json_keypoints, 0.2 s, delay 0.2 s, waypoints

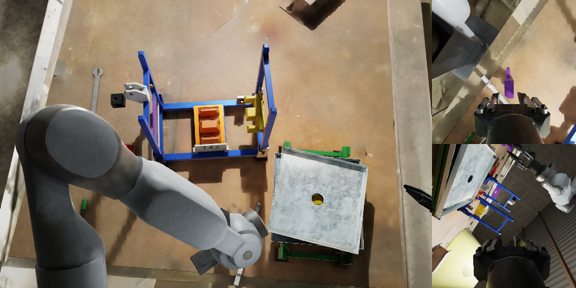R 385 -351 263, 44 89 5, -53 22 82, 27. L 240 30 102, 1 0 -100, 79 61 1, 43. Camera 156 56 1149, 32 3 -95, 8 -100 0
{"right": {"points": [331.9, -458.5, 256.8, 397.7, -356.2, 243.7, 372.9, -346.1, 282.3]}, "left": {"points": [239.1, 29.9, 221.7, 264.8, 49.6, 101.9, 214.7, 11.2, 101.5]}}

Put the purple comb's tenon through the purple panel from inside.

{"right": {"points": [331.7, -458.2, 257.1, 397.6, -356.0, 244.0, 372.9, -345.9, 282.4]}, "left": {"points": [238.8, 29.6, 201.7, 265.1, 49.9, 82.0, 214.2, 10.7, 81.4]}}
